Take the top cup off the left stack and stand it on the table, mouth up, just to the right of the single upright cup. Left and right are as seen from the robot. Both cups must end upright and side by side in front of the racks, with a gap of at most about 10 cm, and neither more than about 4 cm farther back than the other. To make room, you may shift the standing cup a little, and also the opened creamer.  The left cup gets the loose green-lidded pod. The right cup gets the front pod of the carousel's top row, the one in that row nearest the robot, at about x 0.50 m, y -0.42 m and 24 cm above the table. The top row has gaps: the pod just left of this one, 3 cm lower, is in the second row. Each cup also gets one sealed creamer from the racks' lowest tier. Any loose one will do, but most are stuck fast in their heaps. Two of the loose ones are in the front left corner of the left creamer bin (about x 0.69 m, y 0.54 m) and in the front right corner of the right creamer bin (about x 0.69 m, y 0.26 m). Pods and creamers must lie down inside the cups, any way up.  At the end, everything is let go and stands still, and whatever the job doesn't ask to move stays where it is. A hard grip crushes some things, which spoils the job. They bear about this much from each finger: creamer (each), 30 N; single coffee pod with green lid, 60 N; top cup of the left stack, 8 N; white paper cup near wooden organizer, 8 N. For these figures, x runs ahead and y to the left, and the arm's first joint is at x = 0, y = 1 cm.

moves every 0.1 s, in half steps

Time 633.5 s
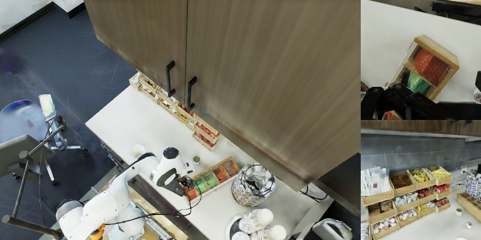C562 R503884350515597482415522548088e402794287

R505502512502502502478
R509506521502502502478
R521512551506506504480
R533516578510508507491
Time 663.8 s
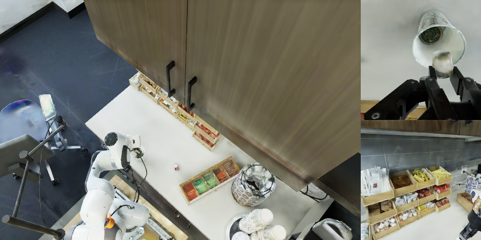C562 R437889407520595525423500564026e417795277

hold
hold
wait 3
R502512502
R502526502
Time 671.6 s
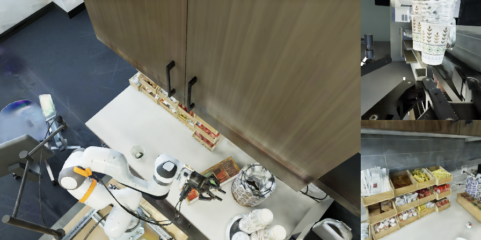C562 R550834326586503450550504586033e383811352

R627498454489498461500e662438554
R628500460488494461500
R632508464488492463500
R620520468492490472500e672398433
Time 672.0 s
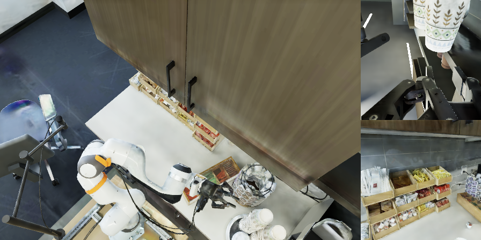C562 R566828317582470451552504585033e405804361

R606526469497492478500e661400408
R587532475503494486500
R573540477508494494500
R559540482508496498500e598444404
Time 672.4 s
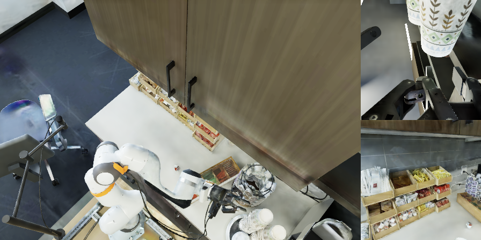C562 R575827313578457455551502586033e422795353

R547534485506496500500e580454409
R539536488506496502500
R535538488506498504500
R527538490506498508500
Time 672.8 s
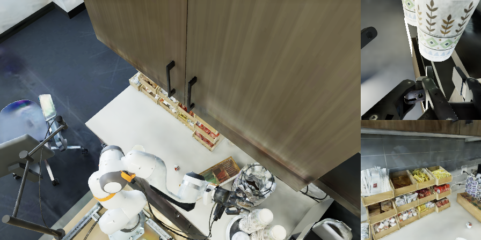C562 R579826312577453456550500587033e429791345

R522536493507500510500e533482452
R518536493507500510500e526486460
R516534495505500510500
R514536495505500510500
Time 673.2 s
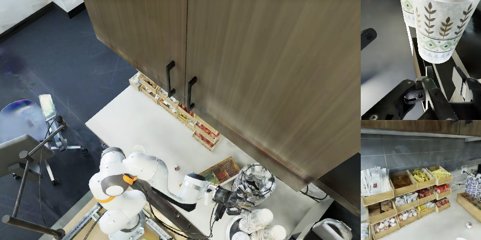C562 R580827312577453456550500587033e431789342

R514536495505500512500
R512530493505500510500
R510522495504500508500
R508514498
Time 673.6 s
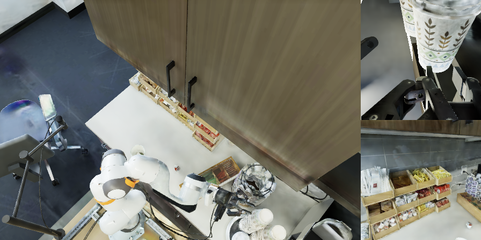C562 R581830311578456455550500587033e432789340

R504506502
hold
hold
hold
